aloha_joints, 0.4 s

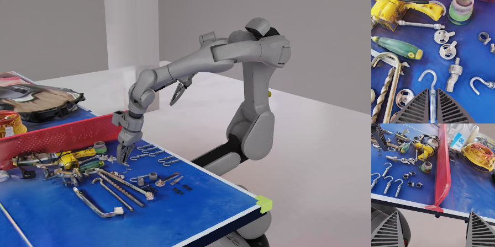R joints -138 -62 64 -167 114 -63 -55, 367 -254 196, 75 4 -66, 34 -87 34, 119. L joints -16 23 126 -63 -85 39 -30, 657 84 40, 20 -31 -93, -83 -55 0, 12. Camera 957 1689 795, -32 -88 -34, -94 34 0
[-0.279, 0.396, 2.201, -1.099, -1.483, 0.683, -0.516, 0.10, -2.402, -1.086, 1.114, -2.914, 1.991, -1.096, -0.958, 0.99]

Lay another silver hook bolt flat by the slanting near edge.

[-0.301, 0.397, 2.198, -1.102, -1.487, 0.699, -0.528, 0.00, -2.402, -1.086, 1.114, -2.914, 1.991, -1.096, -0.958, 0.99]
